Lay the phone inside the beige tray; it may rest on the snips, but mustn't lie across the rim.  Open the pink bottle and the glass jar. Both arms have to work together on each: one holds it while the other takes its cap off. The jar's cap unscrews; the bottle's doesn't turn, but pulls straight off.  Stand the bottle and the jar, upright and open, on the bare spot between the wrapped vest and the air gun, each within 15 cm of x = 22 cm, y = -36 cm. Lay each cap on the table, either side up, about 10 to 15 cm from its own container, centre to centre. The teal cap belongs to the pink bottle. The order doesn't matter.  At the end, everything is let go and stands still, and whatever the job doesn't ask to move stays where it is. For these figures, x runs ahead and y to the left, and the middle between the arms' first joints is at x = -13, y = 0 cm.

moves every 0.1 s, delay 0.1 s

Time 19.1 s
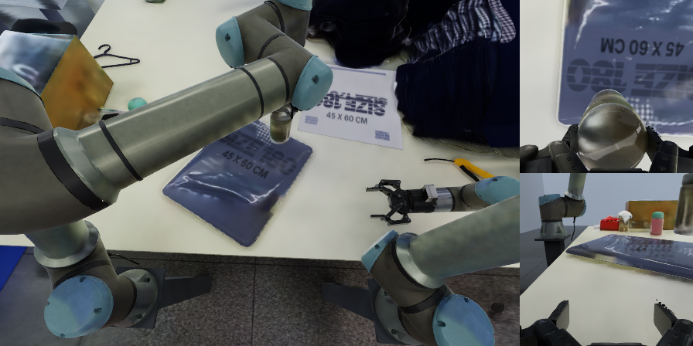C565 R583673301403526504504500600088 L521633358500600500414500551069

L605533411500524500490
L595529417500521500490
L575528419500518501490
L566527418500517500490
L577531399499521500490
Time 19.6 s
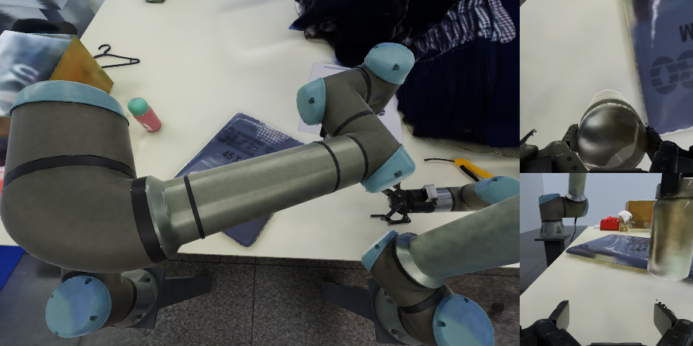C565 R583673301403526504504500600088 L560645323500600500433500575069

L544520436499513500490
L519510471500506500490
L505504493
L500502499
hold
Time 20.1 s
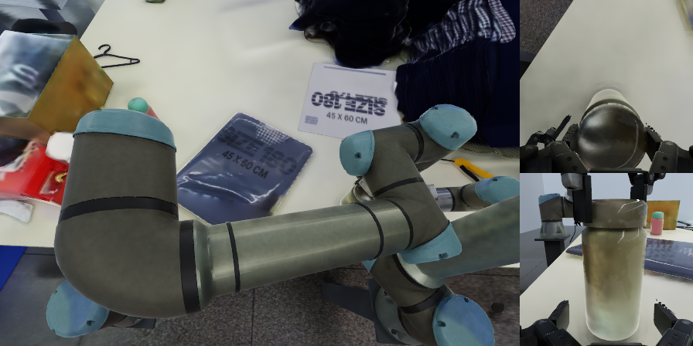C565 R583673301403526504504500600088 L576652301500600500446500584069

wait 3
R490500502
R470500504
R462500505
R474500503
R492500501
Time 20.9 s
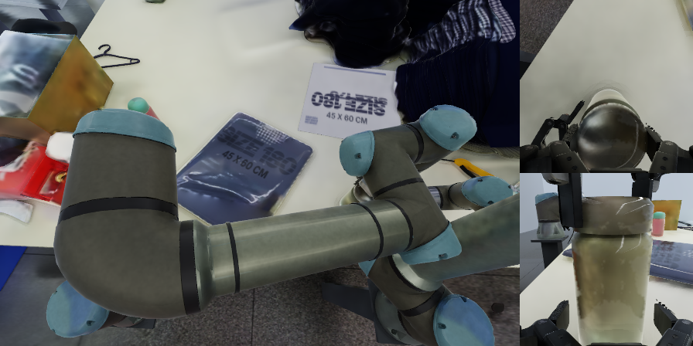C565 R574673302403526504504500600088 L576652301500600500446500584069

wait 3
R499500500 L500501500
R498500500 L500502500
R497500500 L500503500
R497500500 L500503500
R497500500 L500503500
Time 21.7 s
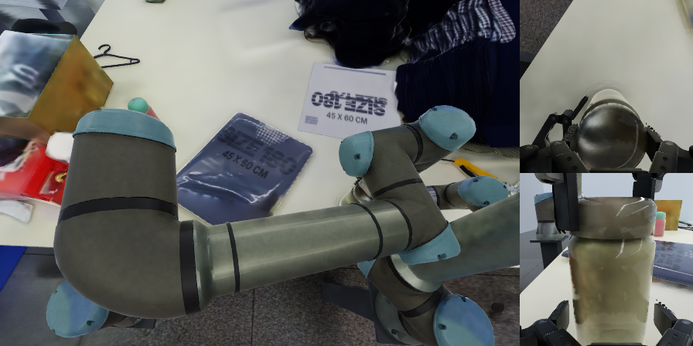C565 R572673302403526504504500600088 L576653301500600500446500584069

R497500500 L500504500
R497500500 L500504500
R497500500 L500505500
L500504500
L500504500
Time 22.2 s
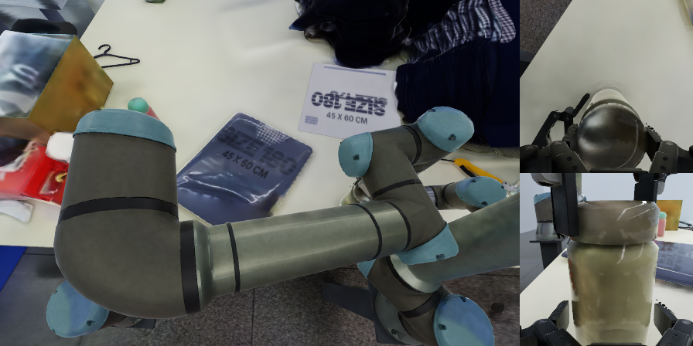C565 R571673302403526504504500600088 L576653301501600500446500584069

L500502500
R500500501500500500460 L500502500
R500500501500500500460
R500500500501500500460
R501500501501500500467
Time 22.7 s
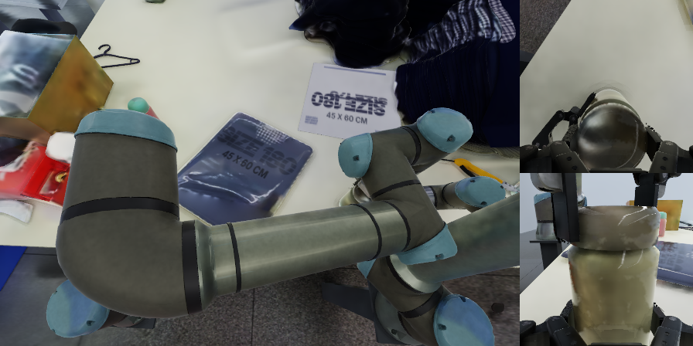C565 R571673302403526504504500600073 L576654301500600500446500584069

R500500500500500500467
R500500500500500500467
L500500500500487500490
L500500500500475500490
L500500500500465500490
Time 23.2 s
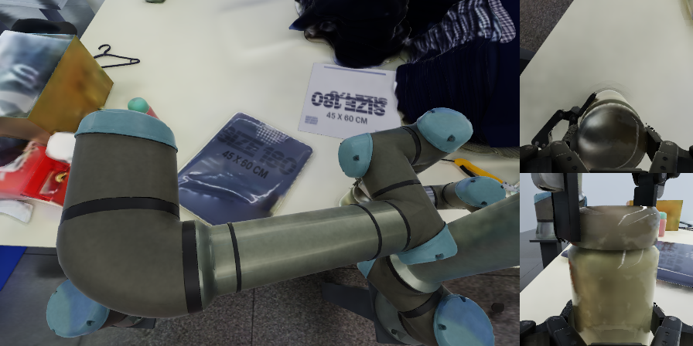C565 R571673302403526504504500600073 L576654301500600500444500583069

L500500500500465500490
L500500500500465500490
L500500500500465500490
L500500500500466500490
L500500500500465500490
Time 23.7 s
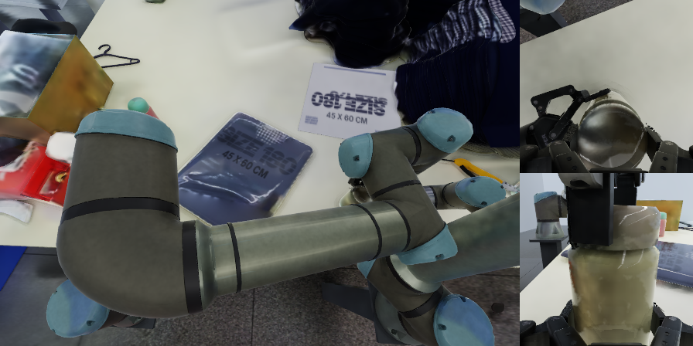C565 R571673302403526504504500600073 L576654301500600500406500535069

L500500500500466500490
L500500500500465500490
L500499500500466500490
L500499501500465500490
L500498501500471500490
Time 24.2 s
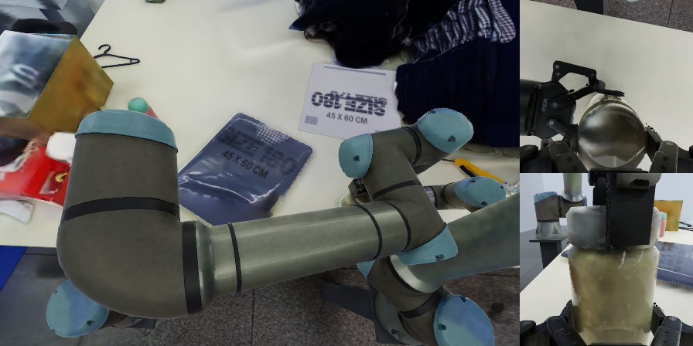C565 R571673302403526504504500600073 L576654301500600500401500486069

L500497501500476500490
L500494500500485501490
L500491500500489500490
L500483501501495500490
L499477501
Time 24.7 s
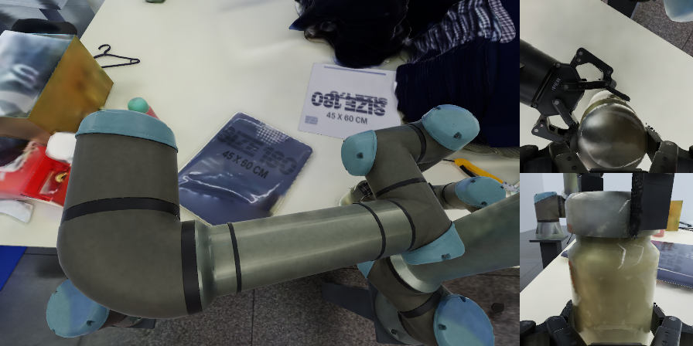C565 R571673302403526504504500600073 L576652301500600499412500453069

L499474501
L499477500
L493477499
L486474498
L469469495
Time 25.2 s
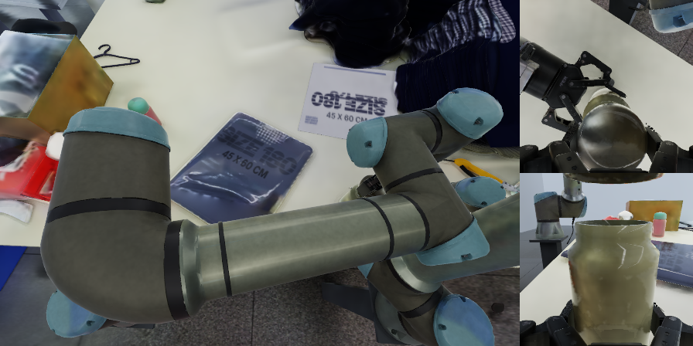C565 R571673302403526504504500600073 L575641301500600500412500452069

L456467492
L449466491
L451467491
L469480495
L486491499
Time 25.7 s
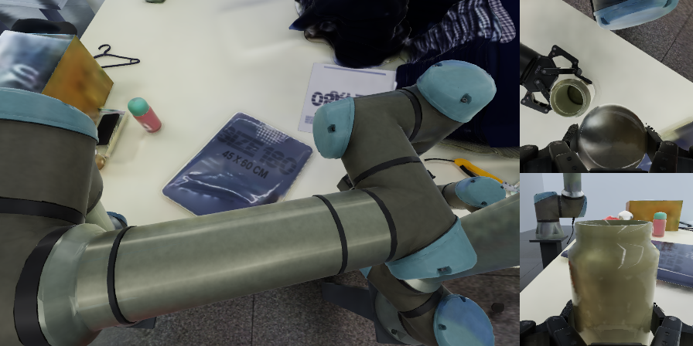C565 R571673302403526504504500600073 L558628297500600500412500452069

hold
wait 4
L500509500500498500490
L501531500500492500490
L501562500500483500490
L498588500500476501490
